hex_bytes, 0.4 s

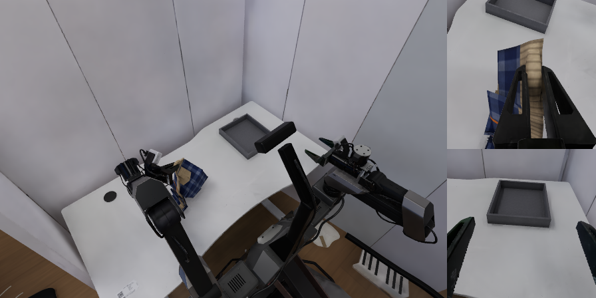R 362 772 693, -65 8 75, 76 0 65, 92. L -198 766 594, 58 29 76, 81 -18 -55, 12. Camera 1019, -1 75 66, 100 2 0

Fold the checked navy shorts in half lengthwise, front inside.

800800800800800800000A1A726405A24A115C2FFF
